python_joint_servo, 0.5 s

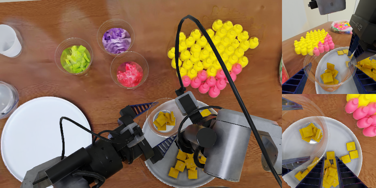R joints -29 -47 52 -131 -33 89 -43, 251 -134 48, 23 12 -97, 42 -91 -1, 29. L joints -18 40 -67 -98 56 -13 121, 284 -65 71, 48 -86 -20, -87 -48 0, 88. Camera 174 5 1003, 19 -1 -98, -8 -100 0
right.servo_j([-0.501, -0.814, 0.910, -2.281, -0.576, 1.562, -0.746])
right.gripper.move(0.029)
left.servo_j([-0.310, 0.693, -1.174, -1.712, 0.972, -0.230, 2.104])
left.gripper.move(0.088)

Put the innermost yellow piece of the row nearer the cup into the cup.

right.servo_j([-0.495, -0.796, 0.929, -2.232, -0.554, 1.538, -0.753])
left.gripper.move(0.081)
